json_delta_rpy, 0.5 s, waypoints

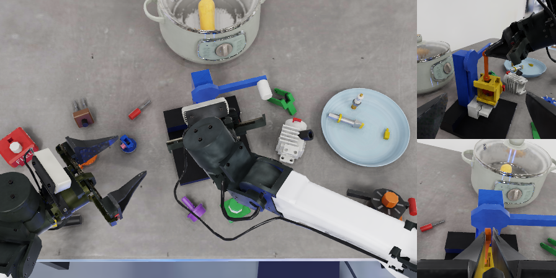R 360 -2 210, 86 16 -48, 22 -97 7, 6. L 264 139 222, 60 -79 -13, -79 -61 1, 80. Camera 2 6 878, 41 -1 -91, -2 -100 0

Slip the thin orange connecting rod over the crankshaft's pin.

{"right": {"position": {"x": 0.7, "y": -0.7, "z": -11.0}, "rotation": {"roll": 0.1, "pitch": 0.0, "yaw": 0.0}, "grip": 0.00}, "left": {"position": {"x": 0.1, "y": 0.0, "z": 0.2}, "grip": 0.91}}
